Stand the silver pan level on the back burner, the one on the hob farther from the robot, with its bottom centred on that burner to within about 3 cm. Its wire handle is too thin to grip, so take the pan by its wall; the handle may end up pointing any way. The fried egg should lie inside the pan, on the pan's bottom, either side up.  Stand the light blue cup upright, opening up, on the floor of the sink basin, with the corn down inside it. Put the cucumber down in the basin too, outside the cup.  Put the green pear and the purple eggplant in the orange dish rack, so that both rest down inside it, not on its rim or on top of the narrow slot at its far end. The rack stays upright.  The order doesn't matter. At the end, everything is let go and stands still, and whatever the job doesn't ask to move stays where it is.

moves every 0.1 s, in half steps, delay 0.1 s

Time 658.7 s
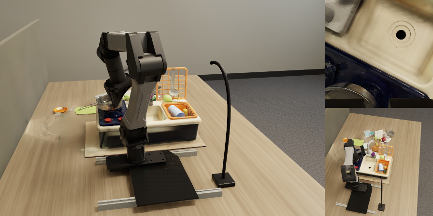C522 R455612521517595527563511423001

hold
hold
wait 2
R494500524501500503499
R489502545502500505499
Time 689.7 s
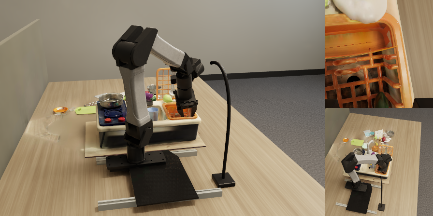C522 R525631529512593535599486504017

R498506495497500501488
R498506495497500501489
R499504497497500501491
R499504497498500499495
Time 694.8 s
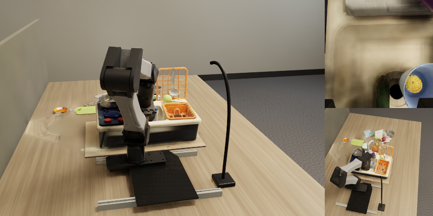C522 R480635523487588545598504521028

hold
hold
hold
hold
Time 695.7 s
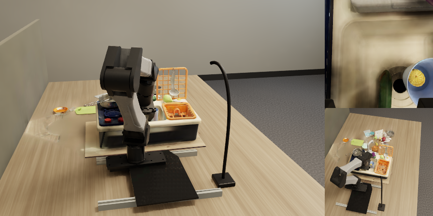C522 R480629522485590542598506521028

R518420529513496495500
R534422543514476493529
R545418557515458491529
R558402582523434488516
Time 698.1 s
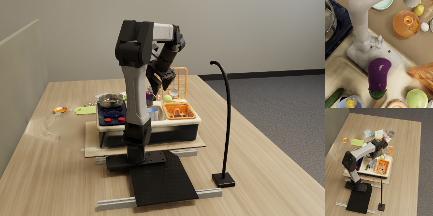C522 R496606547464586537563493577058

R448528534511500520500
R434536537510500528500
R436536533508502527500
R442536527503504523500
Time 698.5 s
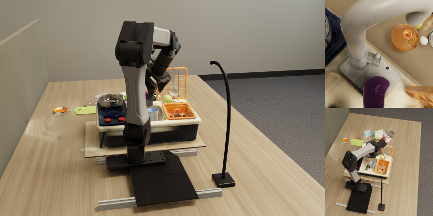C522 R490612555458580543561489579058

R458536517499504517500
R471536511496504509500
R482524505495504507500
R489512500495504507500
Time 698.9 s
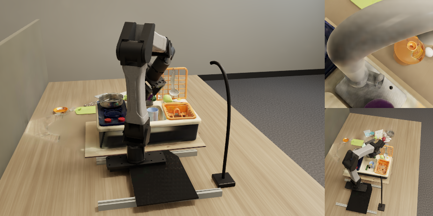C522 R485617558455578544561491579058

R494504498498504506492
R496502498498504504492
R496502498498504504483
R496504498498504504492
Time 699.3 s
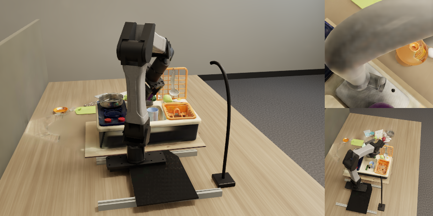C522 R484618558455578543561492579039

R497502497498504504483
R497502497498502504483
R498500499499502502483
R498500499499500502483
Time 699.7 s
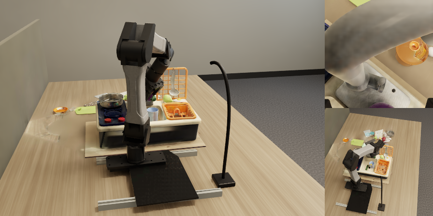C522 R484618558455578543562493578032

R499500497499500502492
R499500497500500500492
R503480503502500501492
R508462508504500500490
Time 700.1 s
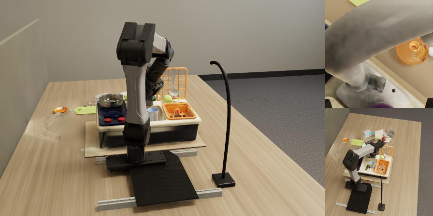C522 R484618558454578543563493578031

R507460503503500499490
R511462505505500498490
R512464512508500497490
R513466516511500496490
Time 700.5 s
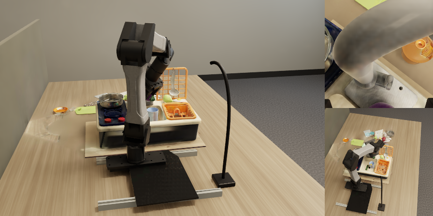C522 R483617555453579539563499578031

R514466519512498497490
R513466521512498497490
R513466521512498497490
R513466521513498495490
R511474516511498496490
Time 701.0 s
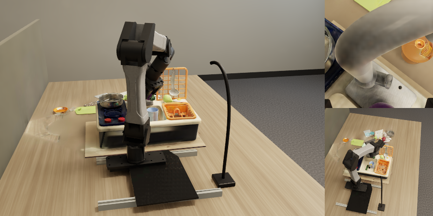C522 R484616556453578540563497578031

R506484507505500498490
R503490503
R501492503
R500496500
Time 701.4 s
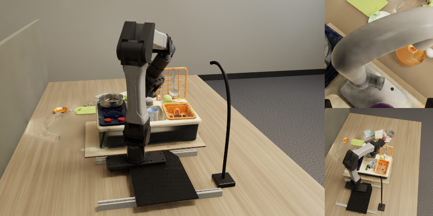C522 R485613557454578543562494578031

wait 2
R513506486498520499490
R525516474496540500490
R537522459493566501490
R542536444482584505490
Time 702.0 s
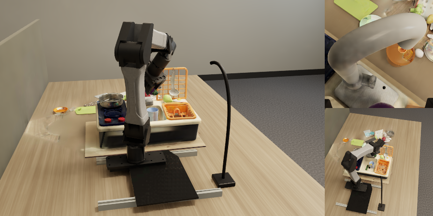C522 R487611558459575551569489571031

R544540443479594508490
R547540446481600509490
R546540448481602509490
R544542449483602510490
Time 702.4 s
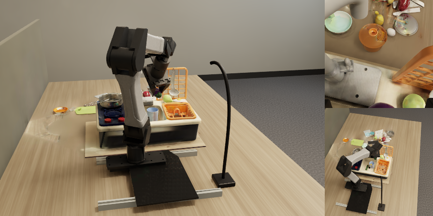C522 R494611552482576563592491538031

R543540451483602508490
R540540452486602507490
R543538451486604507490
R539538449485604504490
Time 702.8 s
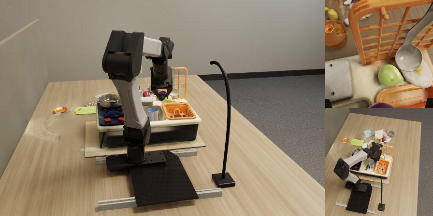C522 R501612546513578561599495486031

R545534456488604503490
R547530462488604502490
R555528463491606500490
R560522463492606499490
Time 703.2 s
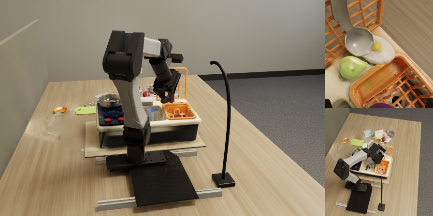C522 R506615541534582546584495446031

R563510466498606495490
R562504468501606492490
R563506466501604492490
R563510466501602492490
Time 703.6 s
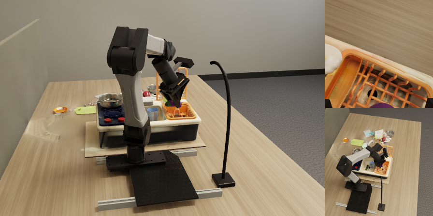C522 R514616533552584516544490411031

R552532470501584492490
R540552474500566491490
R520572478499542493490
R509588480496526494490
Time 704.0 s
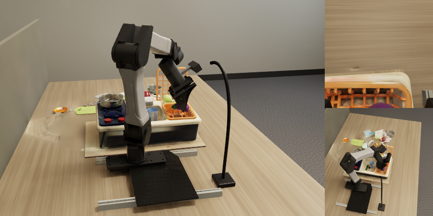C522 R521619531556583499512491401031

R501576483494514498490
R497556486494506499490
R500534489
R498530484494504499490
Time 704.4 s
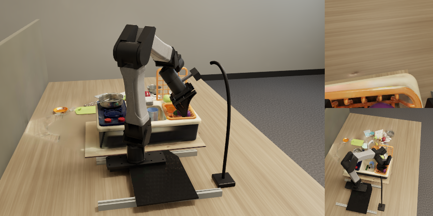C522 R522626532558581499506495400031

R495530481491504500490
R495530481491504500490
R495530481491504500514
R495530481491504500511
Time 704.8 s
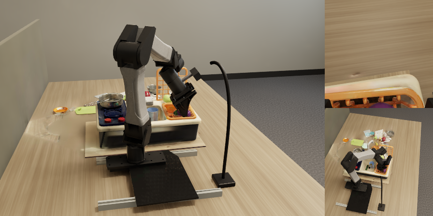C522 R522626531558581499506494400034

R496524483493502501507
R498516490
R500508496
R501504498
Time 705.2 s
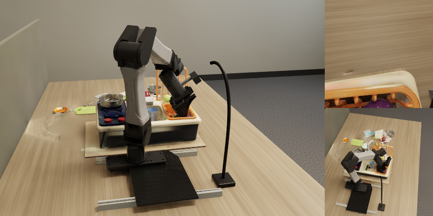C522 R521629529558582496505492400040

hold
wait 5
R504478506
R507454514503500497500
R508426517508500497500
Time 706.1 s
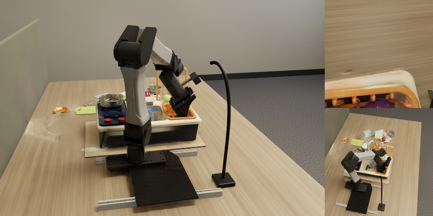C522 R521629528557582494505489401040

R511402520514500493500
R498414530516486489500
R486430537514472487500
R466446544512448483508
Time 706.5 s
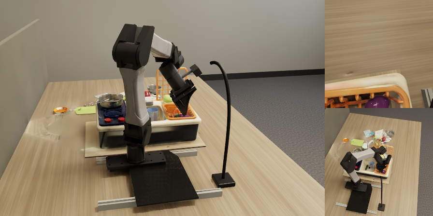C522 R521621529558581496506491401040

R452454551512428481509
R442460543507418479500
R437470534501414478500
R437474536500410476500
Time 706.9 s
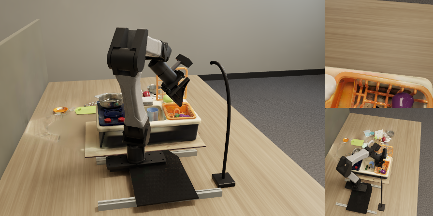C522 R515614538564573525537499407050

R437474536500408476500
R437474536499408473500
R434474537499408473500
R440486533497418477500
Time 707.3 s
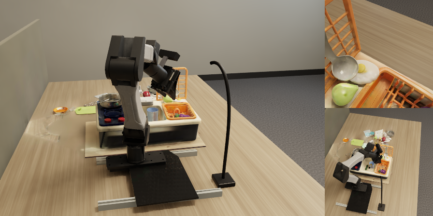C522 R506610547554562557575495434050

R448494530497430481500
R473522517491454490500
R495544507486476498500
R500536500487486501500
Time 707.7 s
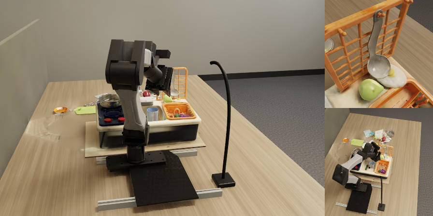C522 R502611550543559568588489453050

R498522499491490500500
R493502501498490499500
R493498501500492500500
R493498501500494500500
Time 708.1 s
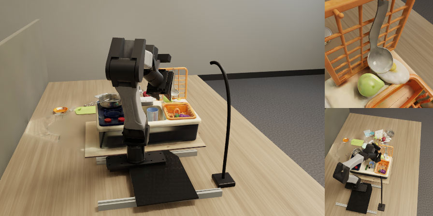C522 R502615550542563566589487456050

R495498502500494500500
R495498502
R496498500
hold
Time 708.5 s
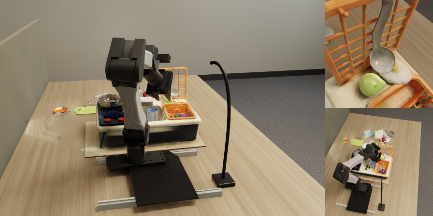C522 R502615550541563566590487457050

hold
hold
hold
hold
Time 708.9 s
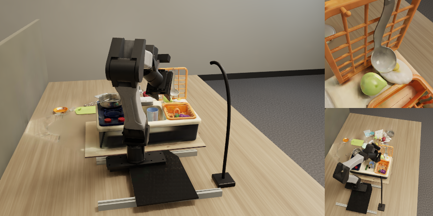C522 R502615550540563567590487458050

hold
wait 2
R499496517507510494500
R500494535514522488500
R507492555521536483500
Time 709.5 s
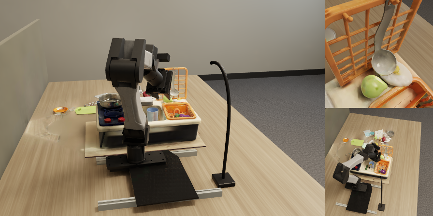C522 R501613553542558570589487457050

R518496560524548480500
R530512541516546483500
R537524520508538486500
R538528508501526492500
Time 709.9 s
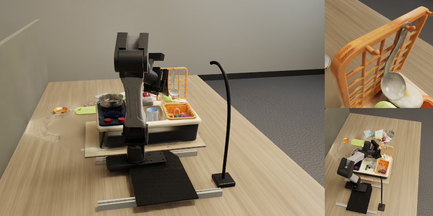C522 R502615563558546567579485441050

R531532505498516495500
R524536504496510498500
R523536503496508498500
R517528501496506498500
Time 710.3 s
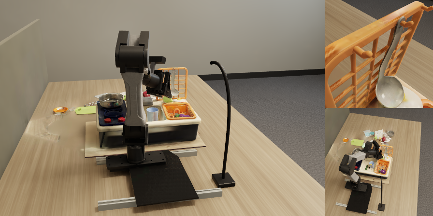C522 R505618564562544565577485437050

R512520498494504499500
R508514497494504499500
R507510499
R507510499
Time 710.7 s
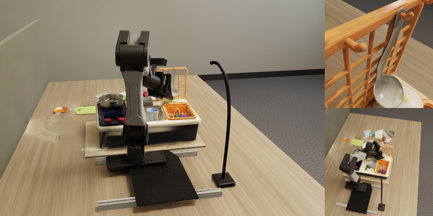C522 R506619564562545564576485437050

R507510499
R507506499
R506498502
R506498502
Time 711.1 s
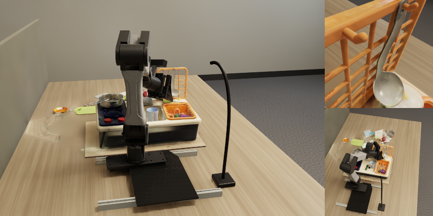C522 R506621564563546563576483437050

R506496502
R504496502
R504496502
R501498503
R501498503
hold
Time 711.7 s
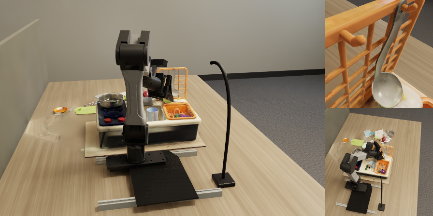C522 R507621564563546562575483436050

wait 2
R499498502502498501493
R499498502502498501493
R497498501502498501487
R495496502502498501487
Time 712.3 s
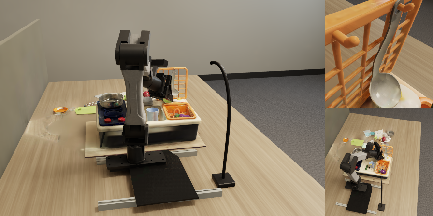C522 R507621564564546562575482436034

R495496502502498501487
R495498502502498501487
R495498502502498501487
R497498503502498501487
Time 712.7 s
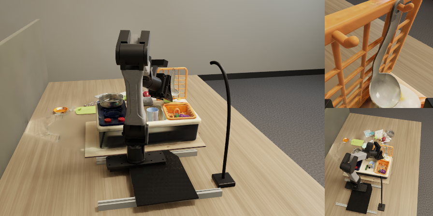C522 R507621564564546562575482436030

R497498501502498501493
R497498501502498501493
R492482499502498501493
R488466497
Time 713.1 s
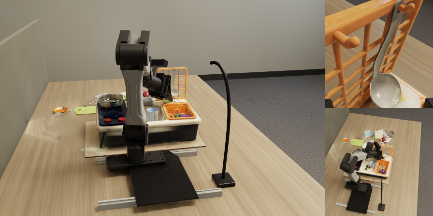C522 R507621564564546562575482436030

R492464499
R494466508507500499490
R496474509507500499490
R497482507
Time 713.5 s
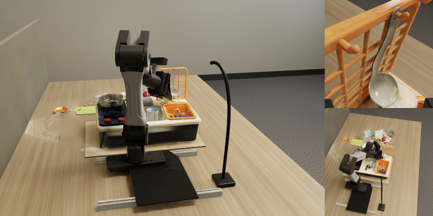C522 R506619563563547562575482437030

R498482506
R498482506
R498482506
R500486504
R502494501
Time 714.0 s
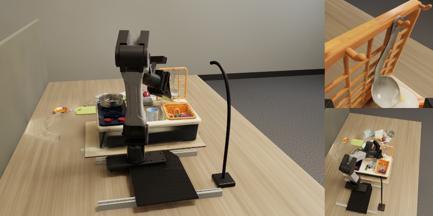C522 R506617564563546563576483437030

hold
hold
hold
hold
